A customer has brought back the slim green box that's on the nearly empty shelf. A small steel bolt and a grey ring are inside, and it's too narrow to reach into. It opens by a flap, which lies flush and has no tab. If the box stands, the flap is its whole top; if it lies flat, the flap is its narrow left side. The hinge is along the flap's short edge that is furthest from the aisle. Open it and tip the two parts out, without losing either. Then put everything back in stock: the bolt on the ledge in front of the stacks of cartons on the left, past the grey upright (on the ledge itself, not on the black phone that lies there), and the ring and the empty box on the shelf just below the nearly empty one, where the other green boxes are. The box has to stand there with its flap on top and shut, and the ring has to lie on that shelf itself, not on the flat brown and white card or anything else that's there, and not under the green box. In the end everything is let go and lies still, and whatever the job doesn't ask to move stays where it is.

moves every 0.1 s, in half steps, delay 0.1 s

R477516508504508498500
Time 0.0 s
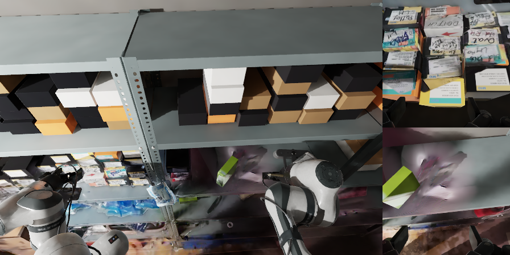C546 R588694363502588548600501495089e566648212 L363694374502555584400500502089e454639246

R453534516506514497500
R436546519508518495500
R461528511506512499500
R463524511506512499500
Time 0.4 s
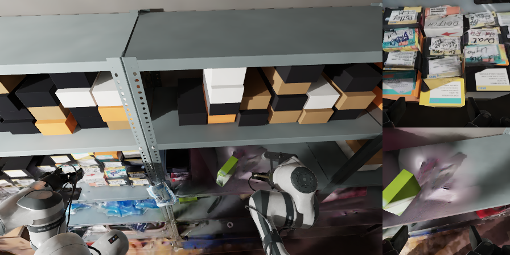C546 R578701366510585552599498485089e563648212 L363694374502555584400500502089e454639246

R455530514508514499500
R438544519510518495500
R461532513506512497500
R463526515506512499500
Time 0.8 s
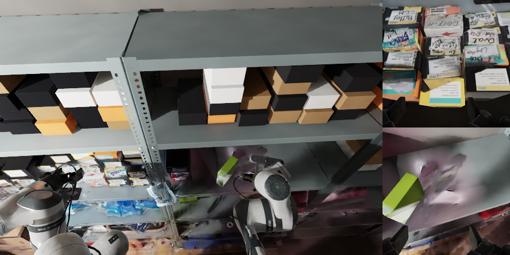C546 R570707368516582555597498475089e560648213 L363694374502555584400500502089e454639246

R454530518506516499500
R440544519508518495500
R461530513506512497500
R467524513506512497500
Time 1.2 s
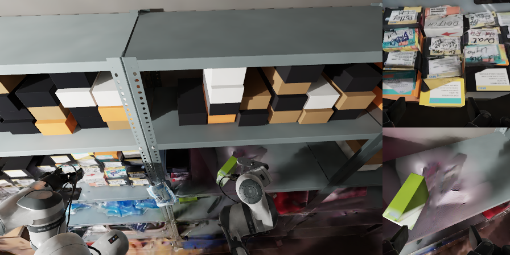C546 R559714372524578557594497465089e554644218 L363694374502555584400500502089e454639246

R456530516508516499500
R438542521508518497500
R462528517506512497500
R462520517506512497500
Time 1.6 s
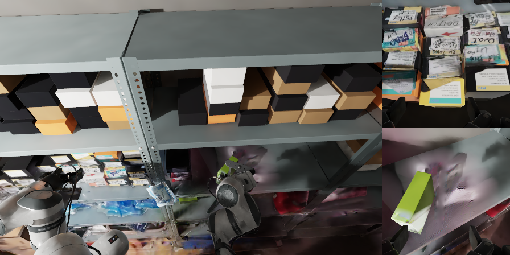C546 R551720374530575558590498456089e546642223 L363694374502555584400500502089e454639246

R450524518508516497500
R438532521508518497500
R460518519506514497500
R469512513504512498500
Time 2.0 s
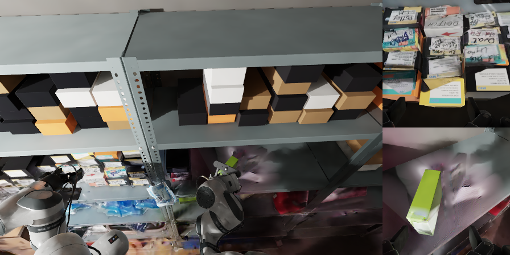C546 R541724378538571559585499447089e536642228 L363694374502555584400500502089e454639246

R467512509504510498500
R467514511504510498500
R477510512502510498500
R481510508502506498500
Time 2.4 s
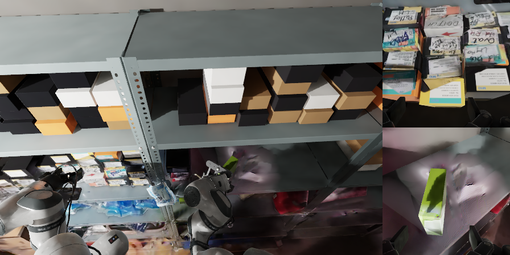C546 R535726380543569558581499441089e529644231 L363694374502555584400500502089e454639246

R482508504502504500500
R488508503502504500500
R488504505502506498500
R486504505502506498500
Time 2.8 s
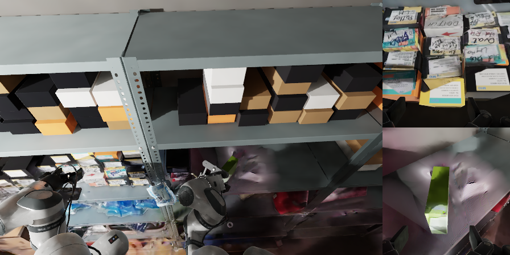C546 R531728381546568558578500438089e525645234 L363694374502555584400500502089e454639246

R485504507
R494504503
hold
hold
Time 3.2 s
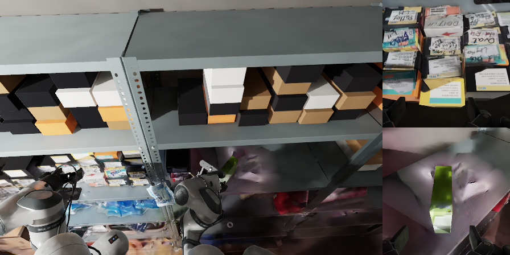C546 R530729382547567558577500437089e523646235 L363694374502555584400500502089e454639246

hold
hold
L527500486495508508484
L554502474489518515484
L561500467489516515487
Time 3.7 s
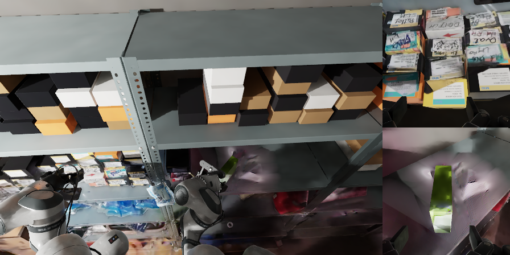C546 R529729382547567557577500437089e523646235 L366694373504557582400496507081e456641245

L557502467487516513500
L559504469487518515500
L555500470489516513500e549566488
R507510509 L555502468489516515500e549576488
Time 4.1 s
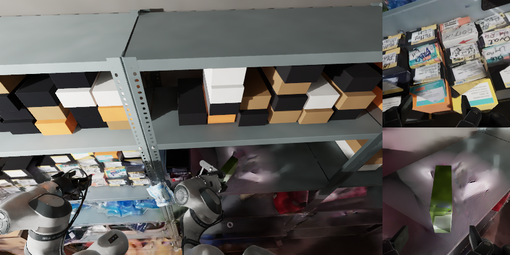C546 R529729382547567557577500437089e523645236 L381694366508565576404486523073e467657239

R513520517 L559506467487518517500
R516522521 L554500472489516515500
R516522521502502500500 L558502473489516515500
R514522519 L561506471487518515500
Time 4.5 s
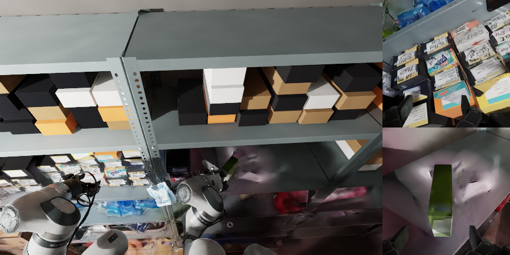C546 R532733385547567557577500436089e520645240 L392695360510572568410477537073e473672235

R515522517 L557500471489516515500e513566483
R514520519 L555500470489516515500e509564483
R514522519 L559502469487518517500
R514522519 L556500473489516515500
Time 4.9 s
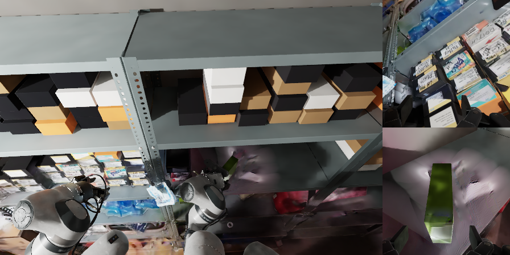C546 R535737388548567557577500436089e517645245 L403695354510578561418472549073e474683231

R516522521 L558500473489516513500
R514522519 L559504471487518515500
R514520519 L554500472489516515500
R509514515 L556498475489516515500e452526454
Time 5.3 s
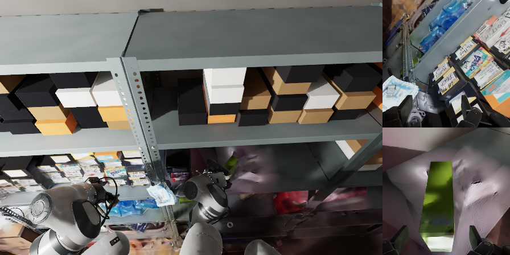C546 R539742393548567557577500436089e513645251 L417695348508585552430468563073e469692223

R505508508 L562504475489518515500e425512436
R504506504 L564500477489516513500
R504504502500500498460 L535500489496508506500
R502502502500500498460 Le496498498
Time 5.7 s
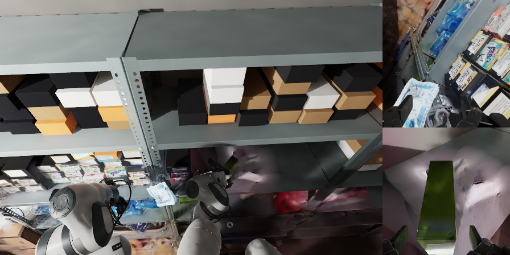C546 R540744394548567557577500436087e511646254 L428696343506589546440467573073e460695215

R500498500500500500460 L490502503
R500498500500500500460
R502498498500500500460
R502498498500500500460
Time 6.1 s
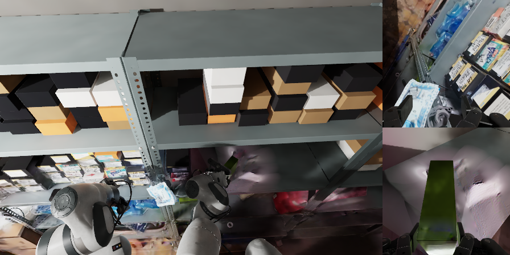C546 R539744394548567557576500436051e511646255 L427696344506589546440466572073e459695215

R502498498500500500460
R500498500500500500460
R500500500500500500460
R500500500500500500460
